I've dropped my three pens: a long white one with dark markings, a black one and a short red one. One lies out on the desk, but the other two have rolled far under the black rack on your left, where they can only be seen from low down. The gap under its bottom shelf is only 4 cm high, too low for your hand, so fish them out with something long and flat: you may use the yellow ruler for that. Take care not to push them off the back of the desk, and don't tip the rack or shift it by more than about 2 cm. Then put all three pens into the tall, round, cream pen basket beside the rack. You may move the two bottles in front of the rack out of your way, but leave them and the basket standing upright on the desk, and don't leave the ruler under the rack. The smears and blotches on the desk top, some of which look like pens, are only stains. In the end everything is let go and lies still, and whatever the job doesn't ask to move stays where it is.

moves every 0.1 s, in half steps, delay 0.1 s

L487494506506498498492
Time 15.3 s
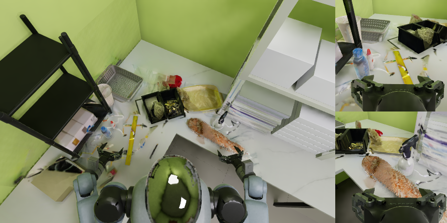C564 R589776330480559578597499526103e587728183 L426775331524557578596499471104e437742187

L475490513512496497492
L441486525517492495477e477494500
L414480535524488495481e462496506
L403500523509488502488
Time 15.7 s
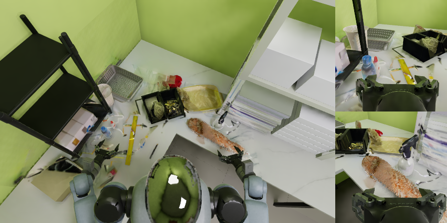C564 R589776330480559578597499526103e587728183 L418771336523547585597500475086e435743188

L411508517496492501500
L437500514496496501500
L458502508499496502500e459484501
L482502503e474480495
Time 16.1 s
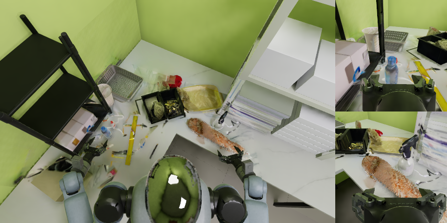C564 R589776330480559578597499526103e587728183 L404771339518547587598501479079e427744192

L498506499
hold
hold
hold
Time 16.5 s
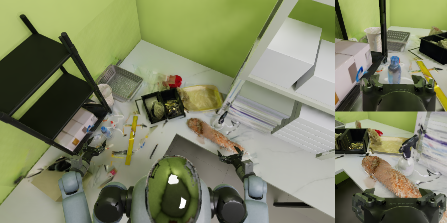C564 R589776330480559578597499526103e587728183 L402771340517547587598501480079e424742192

L501508512
L505516524
L506526542499500498495
L509534556499500498495e461518538
L511534559500500500490e458516541
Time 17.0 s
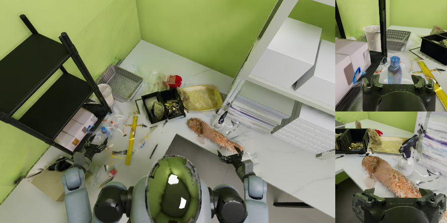C564 R589776330480559578597499526103e587728183 L403775346517547587598501481077e421745196

L511534555500500500493
L508524542500500500493
L504516530
L500506515500500500464
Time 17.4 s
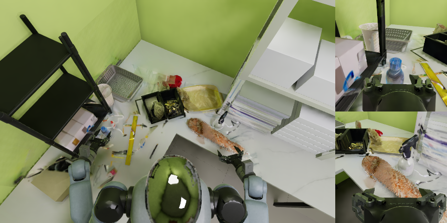C564 R589776330480559578597499526103e587728183 L405780356517547587598501480067e416748203

L499498504500500500466e479486500
L498498501498500501477e480484495
L502500499498502501489
L502500499500500500489
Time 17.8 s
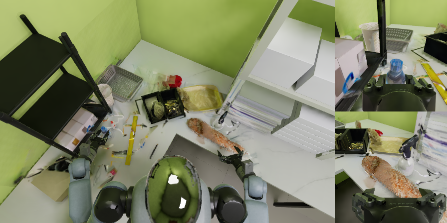C564 R589776330480559578597499526103e587728183 L405781357517547587598501481044e413747204

L502500499500500500489
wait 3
R479502498502494501500 L504482499
R459504495504486505500 L508466498
R426512490507476509500 L537450504502512499490
R407516489509468510500e528480503 L565448509500522500490e446468509
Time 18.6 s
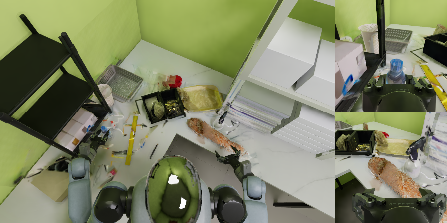C564 R585776330475558578595500531103e588727183 L406778357517548586598500481044e413747203

R398520485508466512500e534486509 L595454513498534499490e424460524
R400520485507466510500 L620466514498542499490
R398518485509466510500 L627472516498542499490
R399516487512466511500 L628472518497540497490e421468572
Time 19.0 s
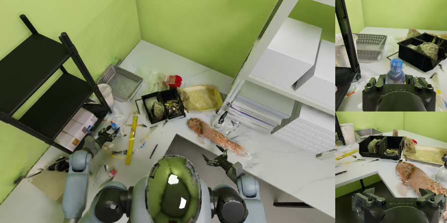C564 R561779328450548572583504556103e594726186 L427769359540549577590498455044e398740211

R399516487510466512500 L626478520499534498490e426468577
R399518489510466512500 L622490520500530500490
R399516489510466512500 L628496518502522499490
R399516489509466510500 L623500523504516501490
